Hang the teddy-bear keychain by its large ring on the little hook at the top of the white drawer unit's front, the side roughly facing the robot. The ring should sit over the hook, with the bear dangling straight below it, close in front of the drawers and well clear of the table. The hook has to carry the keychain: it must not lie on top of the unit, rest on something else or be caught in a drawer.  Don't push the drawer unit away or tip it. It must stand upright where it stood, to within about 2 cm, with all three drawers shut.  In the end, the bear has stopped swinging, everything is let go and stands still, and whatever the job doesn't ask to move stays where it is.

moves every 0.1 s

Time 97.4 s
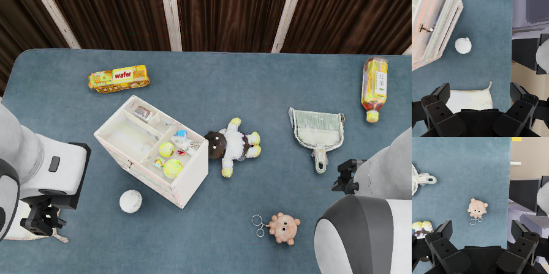C568 R559647268502600495496495400085e554559152 L436647274498600495491495401085e429559160

R514500499500505500500 L508496500500495499500
R528500498500510500500 L515492500500490499500
R541500496500515500500 L529486499499483497500
R549500494500517499500 L539481498498478496500
R551500491500518499500 L545479495496474496500
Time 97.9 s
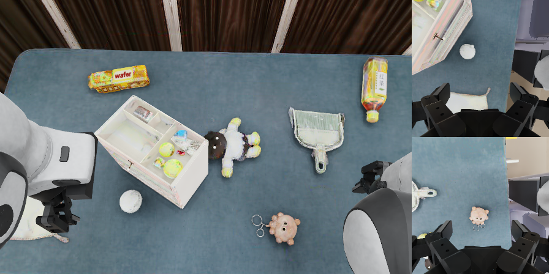C568 R569647267500600495483495402085e553559153 L443644276502600496508496400085e430559160

R550500489500518499500 L547479494495473496500
R535500492500513499500 L548481494495472496500
R521500494500508499500 L548483494494472496500
R509500497500504498500 L548485494493472496500
R504500498 L548487494492472496500
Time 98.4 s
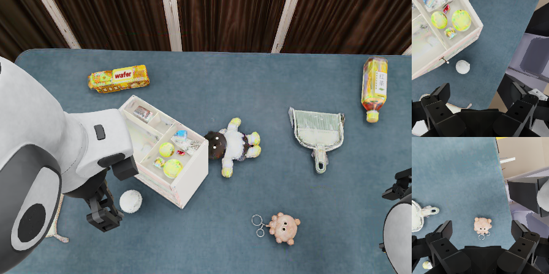C568 R579647264499600495471495404085e551559153 L461637275509600496540493409085e433559160

R504500499 L548490495492472496500
R503500499 L548492496491472496500
R502500499 L548494497490472496500
L548495497490472496500
L548497498490472497500
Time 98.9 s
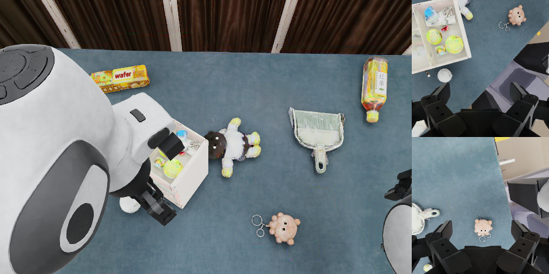C568 R580647264501600495470495405085e551559153 L479634274516599494568484429085e436558162

L549498498489472497500
L549501499489472497500
L549503500489472497500
L549506501490472497500
L549508503490472497500
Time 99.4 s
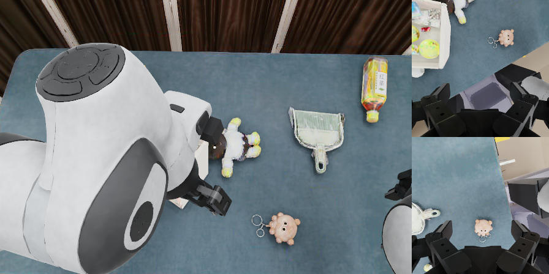C568 R580647264501600495470495405085e551559152 L496634272522597490587476458085e439557166

L549511504490472496500
L549514504490473496500
L548517505489473497500
L547519504489473497500
L547522504488472497500
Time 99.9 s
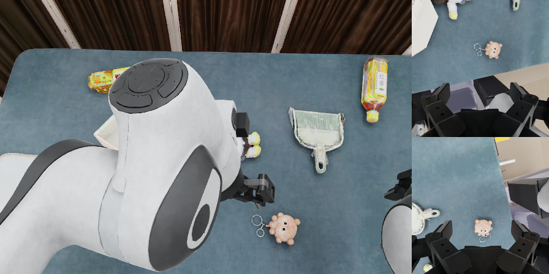C568 R580647264501600495470495405085e551559152 L513639271529595488595470492085e443555173

L546525504488472497500
L544528504488473497500
L542531504487473497500
L539534504487473497500
L538536504486473496500
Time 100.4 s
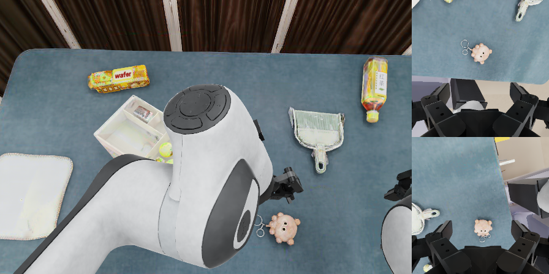C568 R580647264501600495470495405085e551560152 L528650271536593487591469527085e446554183

L535538503486474496500
L533541503485474496500
L529544502485474497500
L526547501484474497500
L522549501484474497500
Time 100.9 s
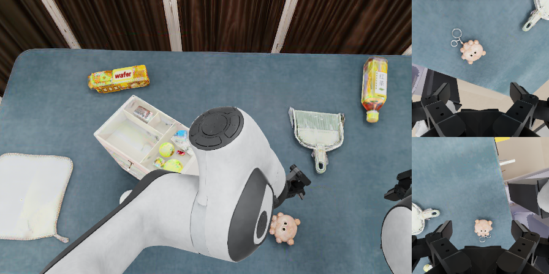C568 R580647264501600495470495405085e551560152 L538664272543589486576473559085e447553198

L519551500484474497500
L516552499483474498500
L515553498483475498500
L513551497484476498500
L512546497485479498500
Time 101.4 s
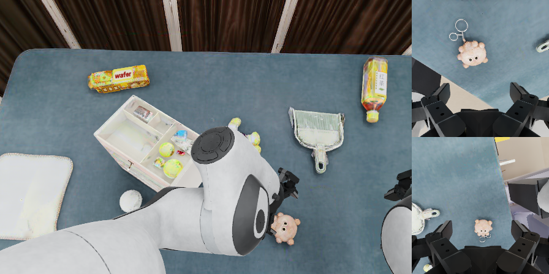C568 R580647264501600495470495405085e551560152 L543681272549586484554484583085e447556218

L510540496487482498500
L507528497491487499500
L506522498492489499500
L505518499493490499500
L505516500494491499500
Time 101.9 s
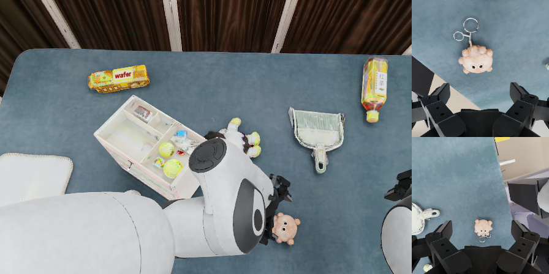C568 R580647264501600495470495405085e551560152 L544690271552583482542493591085e447561228

L505516500495492499500
L506515500495492499500
L506515500495493499500
L506514500495493499500
L506514501495493500500
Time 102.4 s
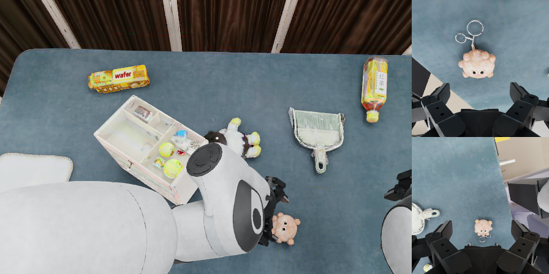C568 R580647264501600495470495405085e551560152 L544694271554582482535497593085e448563232

L506511501496494500500
L506508501497496500500
L506505500498497499500
L505504500498497499500
L504504500
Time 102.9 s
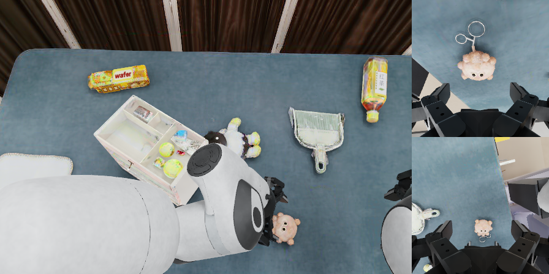C568 R580647264501600495470495405085e551560152 L544695271554582482533499594085e448564234

L504504500
L504503500
L503502500
L502501500
hold
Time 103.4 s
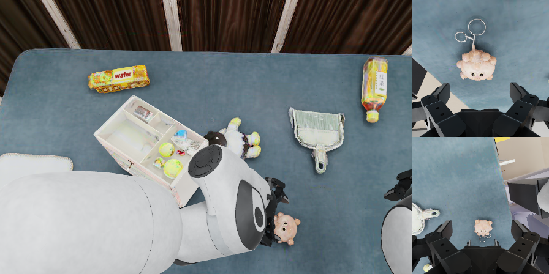C568 R580647264501600495470495405085e551560152 L545696271555581482531500595085e448565236

hold
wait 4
L507506496
L515512492
L519521489
L520527489
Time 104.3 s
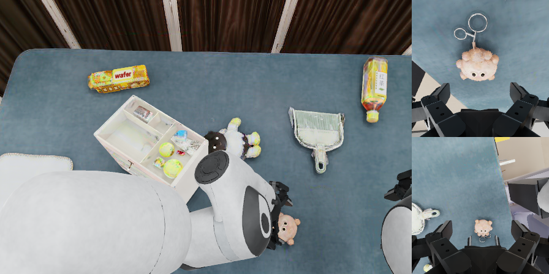C568 R580647264501600495470495405085e551560152 L548699269555582483531499595085e450567238

L515523493
L509523498
L505521503
L502519504
L502517504
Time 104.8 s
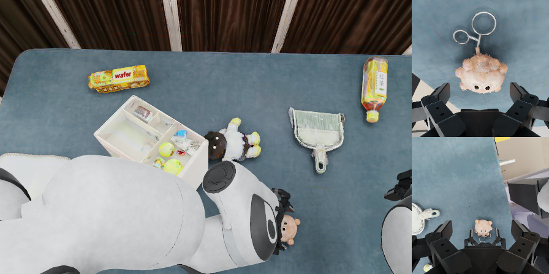C568 R580647264501600495470495405085e551560152 L551707267554582482530501595085e453572245

L503514503
L503512502
L503511502
L503510502
L503511502
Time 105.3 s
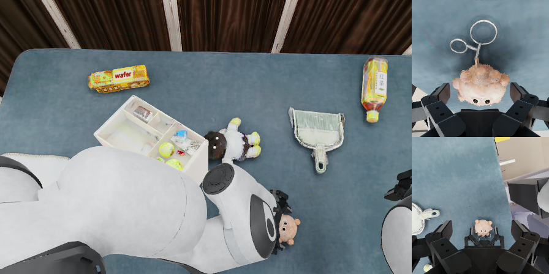C568 R580647264501600495470495405085e551560152 L551712267554582482530501595085e454576248

L503508502
L503505502
L503502502
L503500502
L502500501
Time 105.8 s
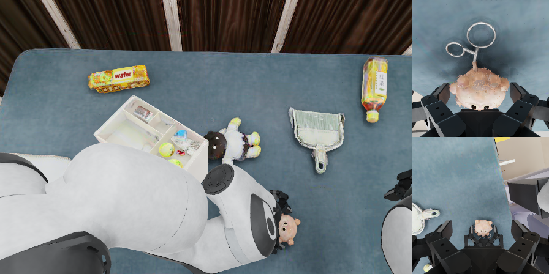C568 R580647264501600495470495405085e551560152 L551713268555582482531500595085e454578250

hold
hold
hold
hold
hold
hold
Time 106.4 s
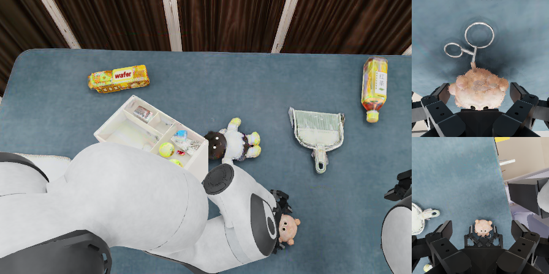C568 R580647264501600495470495405085e551560152 L551713268555582482531500595085e454578250

L500499500500499500460
L500499500500499500460
L500499499500499500460
L500499499500500500460
L499500499500500500460
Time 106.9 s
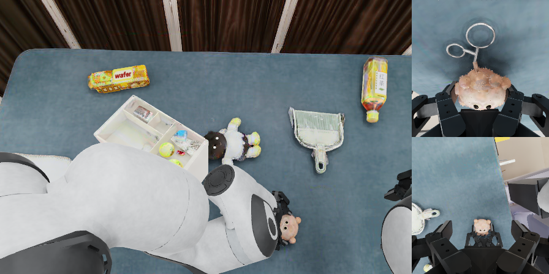C568 R580647264501600495470495405085e551560152 L552713268555582483530500595061e454578250

L499500500500500500460
L499500500500500500460
L499500500500500500460
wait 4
L499491499
L498482499
L496460496503504501490
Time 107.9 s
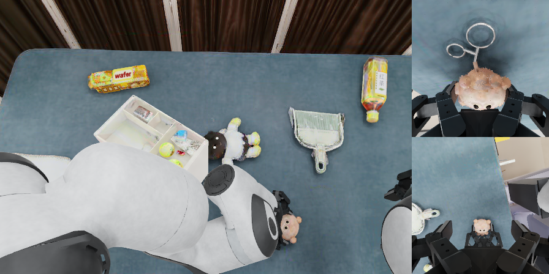C568 R580647264501600495470495405085e551560152 L552712268556581483531499595061e454576248

L492440493505507503490
L484424487508511505490
L474417482510513508490
L473438482508509509490
L462444479510510512490
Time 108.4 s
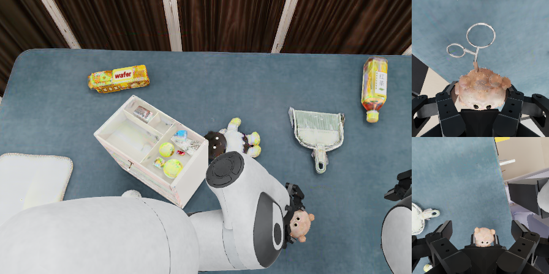C568 R580647264501600495470495405085e551560152 L552689267553583485542489590061e451561227

L455447478512512514490
L446446478515514516490
L439443481517514517490
L431444485518513517490
L442460489514508514490
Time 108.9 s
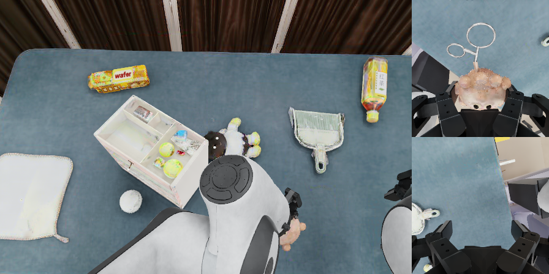C568 R580647264501600495470495405085e551560152 L538671263540591492560480578061e447553195

L440462490515509514490
L435464490515511514490
L428461491516514514490
L428461492515514513490
L432464492514513512490
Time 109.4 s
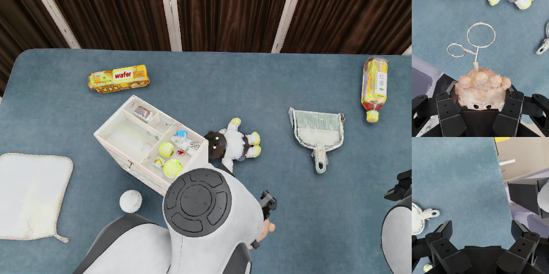C568 R580647264501600495470495405085e551560152 L519659263528596504574476563061e441556169

L437468491513513511490
L440473491511514509490
L441476492510515508490
L445479492508514507490
L445482493507516507490
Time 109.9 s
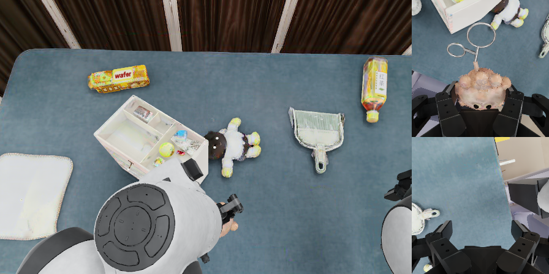C568 R580647264501600495470495405085e551560152 L501650264521597514586475544061e435563153

L445483493507518506490
L455487492505515505490
L456489493504517503490
L456491493504520503490
L455493495504523502490
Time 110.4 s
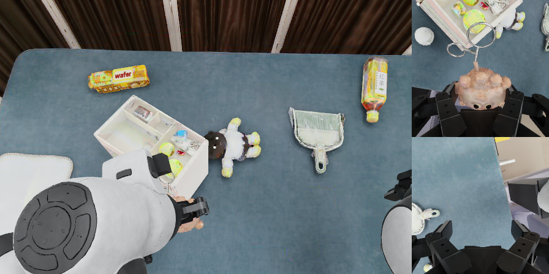C568 R580647264501600495470495405085e551560152 L486646267521596517595476520060e429567147

L455495496504524501490
L457498497505525500490
L460500497505526499490
L463502498505526498490
L465504499505526497490e480506496
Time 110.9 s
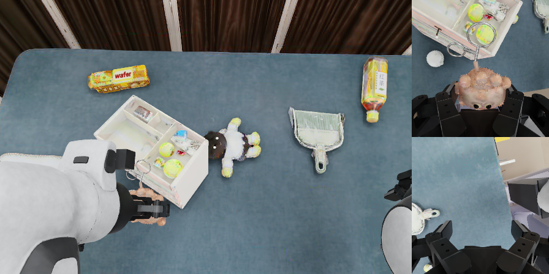C568 R580647264501600495470495405085e551560152 L471646271528595516596474488060e424568146

L466506502506525496490e481504499
L466509504507525495490
L464512507509524495490
L463515509510523495490
L463519510511522495490
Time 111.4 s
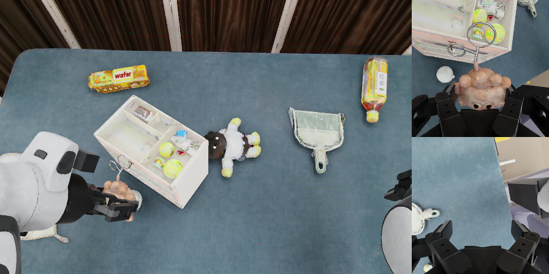C568 R580647264501600495470495405085e551560152 L458649275540590517585471456060e419567148

L466520508510520496490
L473518505509516497490
L479516503507513497490
L484514501506511498490
L487513500505509499490e491499505
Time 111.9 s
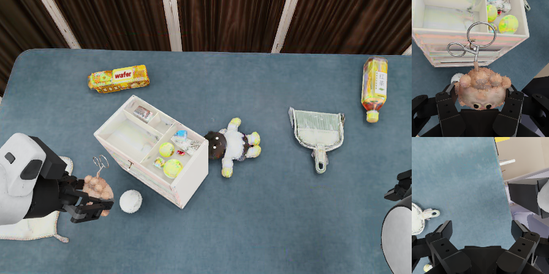C568 R580647264501600495470495405085e551560152 L447654279547586519574473439060e415565152

L490512499504507499490e493499504
L492510498503506499490
L493509497502505499490
L493508497502504498490
L493508497502504498490
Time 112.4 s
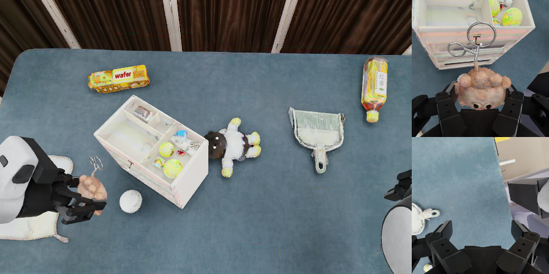C568 R580647264501600495470495405085e551560152 L444657280549585520570476433060e414564154

L493508497502504498490
L496506497501503499490
L499505496
L501503496
L502503496
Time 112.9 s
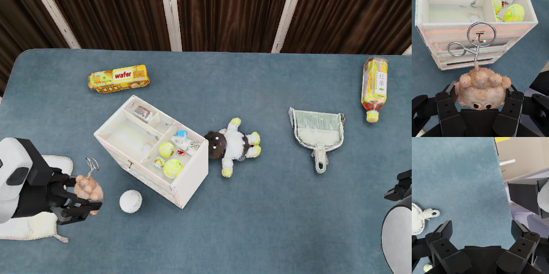C568 R580647264501600495470495405085e551560152 L442658280550584521568477431060e413564155

L502502496
L502502496
L502502496
L502502496
L502500497
L502499498
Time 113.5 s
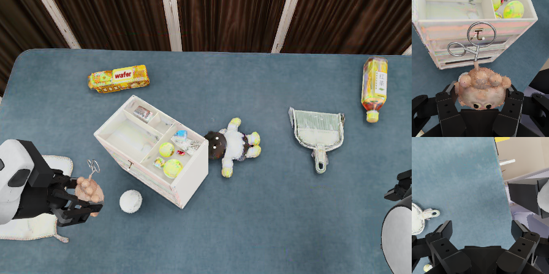C568 R580647264501600495470495405085e551560152 L442659279550585519567476430060e412564155

L501498499
L501498499
L501498499
hold
hold
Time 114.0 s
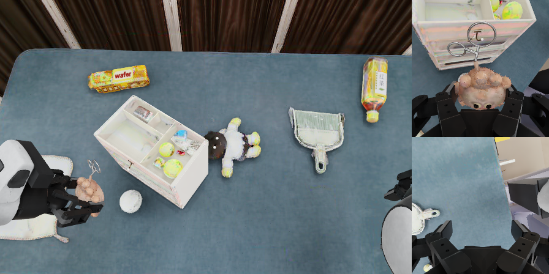C568 R580647264501600495470495405085e551560152 L442659279550584520567477430060e412565155

hold
hold
hold
hold
L503510499
L506519497
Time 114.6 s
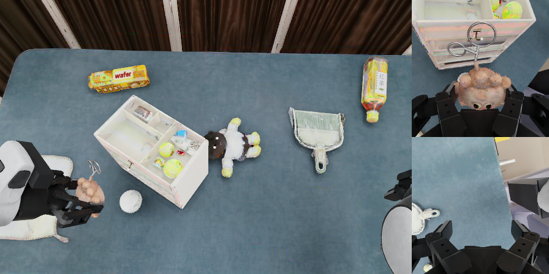C568 R580647264501600495470495405085e551560152 L443659279550584520568476430060e411565155

L508528497
L509533498
L510535500
L510535502
L511534504
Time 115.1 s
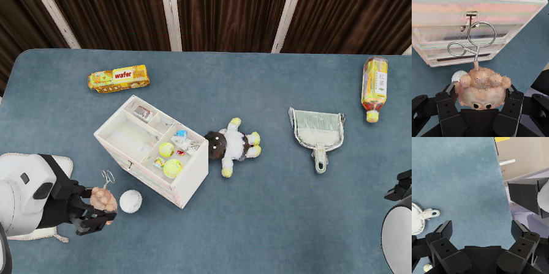C568 R580647264501600495470495405085e551560152 L447670277550584520568476431060e408563160

L510534506
L508525510
L505517513e506484539
L503510515e510486533
L500505516
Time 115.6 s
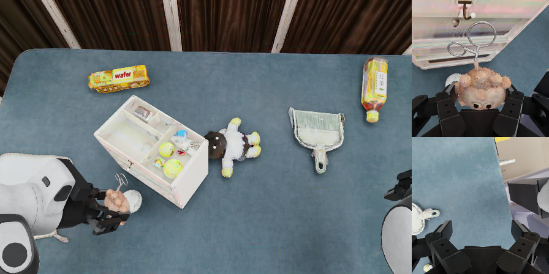C568 R580647264501600495470495405085e551560152 L451677278551584519568475431060e406559170

L500503518
L501502518
L501502518
L501503517
L500504517
